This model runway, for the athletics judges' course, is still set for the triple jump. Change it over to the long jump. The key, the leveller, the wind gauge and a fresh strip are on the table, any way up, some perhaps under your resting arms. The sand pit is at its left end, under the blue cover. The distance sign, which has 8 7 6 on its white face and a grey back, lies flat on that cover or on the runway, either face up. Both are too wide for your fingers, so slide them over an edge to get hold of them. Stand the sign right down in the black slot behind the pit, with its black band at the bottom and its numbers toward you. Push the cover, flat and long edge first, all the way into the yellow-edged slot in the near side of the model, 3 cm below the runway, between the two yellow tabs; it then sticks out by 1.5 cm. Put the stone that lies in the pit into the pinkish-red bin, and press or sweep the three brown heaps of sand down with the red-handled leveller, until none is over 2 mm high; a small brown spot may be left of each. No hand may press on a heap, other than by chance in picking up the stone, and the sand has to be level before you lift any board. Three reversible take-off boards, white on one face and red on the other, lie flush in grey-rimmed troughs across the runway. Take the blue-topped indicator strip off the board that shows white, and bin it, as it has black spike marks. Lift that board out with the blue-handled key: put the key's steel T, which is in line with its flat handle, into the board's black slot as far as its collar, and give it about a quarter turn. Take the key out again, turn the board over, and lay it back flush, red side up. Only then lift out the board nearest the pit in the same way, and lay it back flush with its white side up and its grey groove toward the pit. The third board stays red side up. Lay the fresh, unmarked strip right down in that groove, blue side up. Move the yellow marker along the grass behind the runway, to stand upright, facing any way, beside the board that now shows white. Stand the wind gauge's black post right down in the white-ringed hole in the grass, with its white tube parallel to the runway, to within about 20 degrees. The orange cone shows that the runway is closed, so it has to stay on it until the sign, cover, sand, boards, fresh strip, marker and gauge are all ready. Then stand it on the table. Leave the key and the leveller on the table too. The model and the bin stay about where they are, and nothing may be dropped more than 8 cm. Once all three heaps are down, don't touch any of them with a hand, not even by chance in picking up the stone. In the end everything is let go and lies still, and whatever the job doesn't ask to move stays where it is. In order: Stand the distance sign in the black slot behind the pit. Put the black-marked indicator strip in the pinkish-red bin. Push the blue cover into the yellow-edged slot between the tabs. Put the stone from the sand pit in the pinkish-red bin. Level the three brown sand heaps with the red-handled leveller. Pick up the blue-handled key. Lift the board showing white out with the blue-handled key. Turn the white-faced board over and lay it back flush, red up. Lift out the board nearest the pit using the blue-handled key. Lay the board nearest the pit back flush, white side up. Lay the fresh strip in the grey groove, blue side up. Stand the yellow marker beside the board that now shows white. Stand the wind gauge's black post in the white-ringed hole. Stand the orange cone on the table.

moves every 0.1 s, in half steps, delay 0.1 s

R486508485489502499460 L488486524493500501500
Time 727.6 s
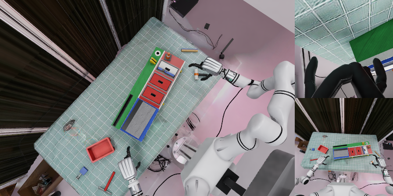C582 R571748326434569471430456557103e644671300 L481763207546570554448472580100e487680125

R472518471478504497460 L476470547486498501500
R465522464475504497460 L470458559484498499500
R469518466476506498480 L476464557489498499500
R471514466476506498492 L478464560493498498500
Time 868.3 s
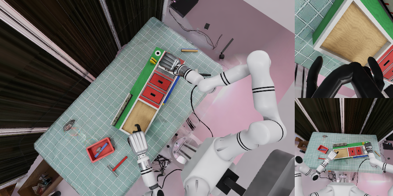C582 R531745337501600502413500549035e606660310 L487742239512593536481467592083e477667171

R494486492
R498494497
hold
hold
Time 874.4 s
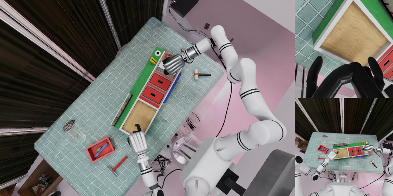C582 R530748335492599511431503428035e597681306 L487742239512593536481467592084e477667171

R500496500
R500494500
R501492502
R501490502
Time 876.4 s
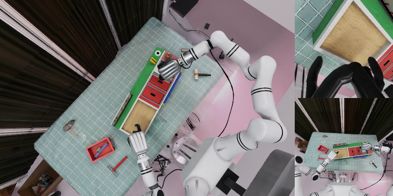C582 R521733320492599510432502427035e615680308 L487742239512593536481467592084e477667171

R489518486
R495532496
R499534498
R500518500
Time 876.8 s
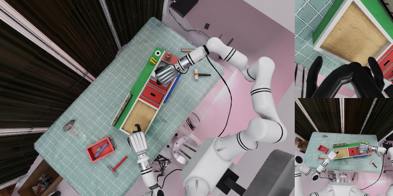C582 R519737317492599511432502427035e615682307 L487742239512593536481467592084e477667171

R500514503
R500516503
R501518502
R501514502
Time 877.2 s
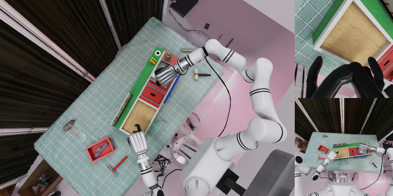C582 R519740317492599511432502427035e615684307 L487742239512593536481467592084e477667171

R501516504
R501516504
R501514504
R500508503
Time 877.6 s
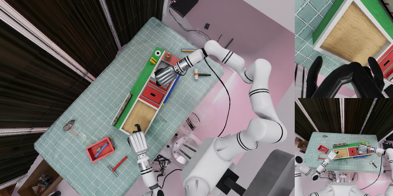C582 R519742317492599511432502427035e615685306 L487742239512593536481467592084e477667171

hold
hold
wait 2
R501498502502506499490
R501496502500514500490
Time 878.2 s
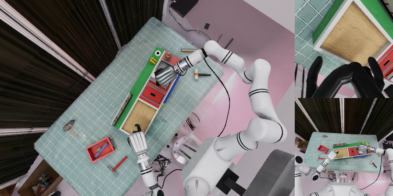C582 R519743317492599511431502428035e615685306 L487742239512593536481467592084e477667171

R502496506501524502490
R503500510503532500490
R502500509503534500490
R501498512503536500490
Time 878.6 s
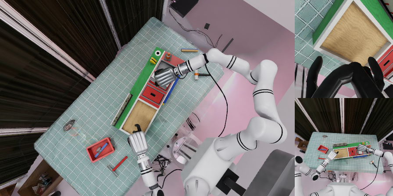C582 R519743316494599511419502441035e622685305 L487742239512593536481467592084e477667171

R503498510503534500490
R501498512504532502490
R501498512504526502490
R500496510506520501490
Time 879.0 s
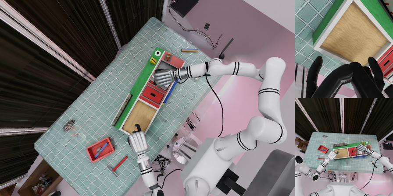C582 R519743317497599510408501462035e626677306 L487742239512593536481467592084e477667171

R499494508506516501490
R500494510506514501490
R500494510504518502490
R499494508503524500490
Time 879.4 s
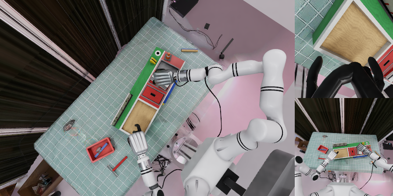C582 R519743317498599512404502473035e618660309 L487742239512593536481467592084e477667171

R501494507500532500490
R501496507498538501490
R501498507498540501490
R500498503498540501490
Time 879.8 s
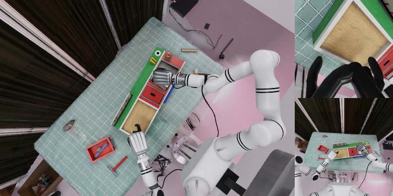C582 R519743318501599513400502494035e603649308 L487742239512593536481467592084e477667171

R500498500498540501490
R500500503498540501490
R500500503498538501490
R500500500500538500490e434506473
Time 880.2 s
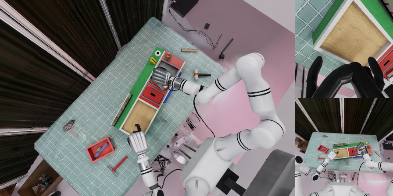C582 R518743319504599511403501525035e588650304 L487742239512593536481467592084e477667171

R500498500500538500490e433506469
R498498501501538502490
R500498503500530503490
R499500498498522501490
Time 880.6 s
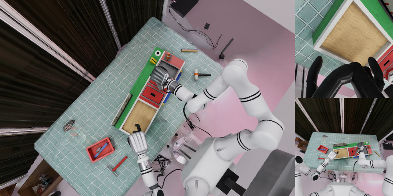C582 R518742319506599510411501546035e578651299 L487742239512593536481467592084e477667171

R501500502500512500490
R497498500
R498492501
R498484501
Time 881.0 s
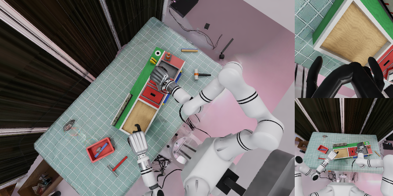C582 R518743318507599509415501552035e575652298 L487742239512593536481467592084e477667171

R500478503
R500476503
R495466496497500502490
R493458491495500504490
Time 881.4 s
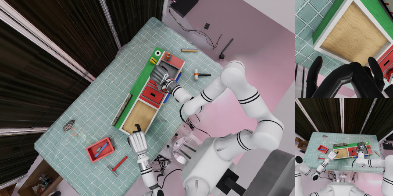C582 R519738318507599508415502552035e576649298 L487742239512593536481467592084e477667171

R481472466486498511490
R473494445475496517490
R478502456480496510490
R483500468485498509490
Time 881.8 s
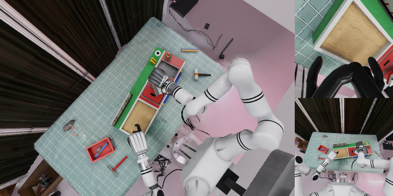C582 R514735310500600496414501550035e579646298 L487742239512593536481467592084e477667171

R483502465483500511490
R483502462483498511490
R485502471486498508490
R492500486494498505490
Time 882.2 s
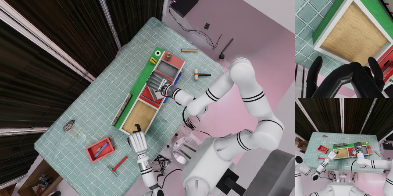C582 R511736303493599485413502549035e580647299 L487742239512593536481467592084e477667171

R495506494497500502490
R495512494497500502490
R495516494
R498514497497500502490
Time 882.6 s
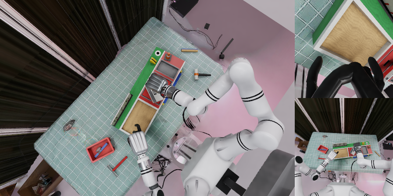C582 R510738301492598483413501549035e580648300 L487742239512593536481467592084e477667171

R498514497
R498514497497500502490
R496512495
R500508500
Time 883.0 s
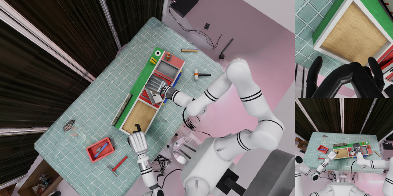C582 R510740300491598481413501549035e580651300 L487742239512593536481467592084e477667171

R500504500
R503504500
R503504500
R503504500
R503504500
R503504500
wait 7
R501492502514496495490
R500484500527490489490
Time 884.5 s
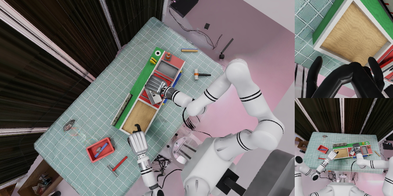C582 R510741300492598484412501548035e579651300 L487742239512593536481467592084e477667171

R501480507528480491490
R501480517524472494490
R511486537518466496490
R514488545513462500490
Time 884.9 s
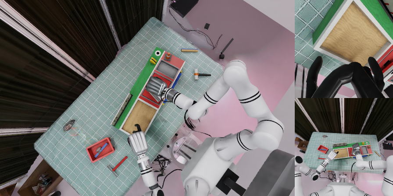C582 R512740302500600498406501535035e579649299 L487742239512593536481467592084e477667171

R519490551513462500490
R517490548514462499490
R514492545513462500490
R512492541510466500490
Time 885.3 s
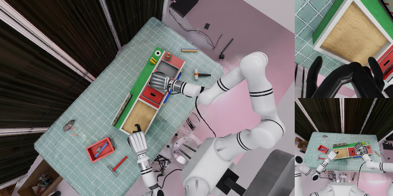C582 R516740311501600506400500509035e594647305 L487742239512593536481467592084e477667171

R509492531510476500490
R503494520508482501490
R499500516504482502490
R501500517504484502490
